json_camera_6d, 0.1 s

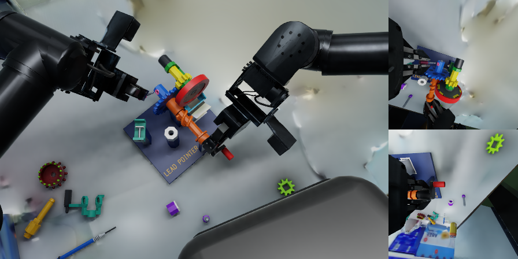R 44 36 775, -47 60 64, -58 34 -74, 23. L -129 -87 756, 39 14 91, 80 45 -41, 11. Camera 907, 0 -25 -97
{"right": {"position": [0.044, 0.036, 0.775], "rotation": [0.666, 0.722, -0.186, -0.575, 0.338, -0.745], "gripper": 0.023}, "left": {"position": [-0.129, -0.087, 0.756], "rotation": [0.465, -0.883, -0.063, 0.795, 0.448, -0.409], "gripper": 0.011}}

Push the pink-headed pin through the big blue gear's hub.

{"right": {"position": [0.042, 0.033, 0.775], "rotation": [0.661, 0.728, -0.180, -0.576, 0.339, -0.744], "gripper": 0.000}, "left": {"position": [-0.124, -0.089, 0.758], "rotation": [0.474, -0.879, -0.059, 0.786, 0.452, -0.421], "gripper": 0.000}}
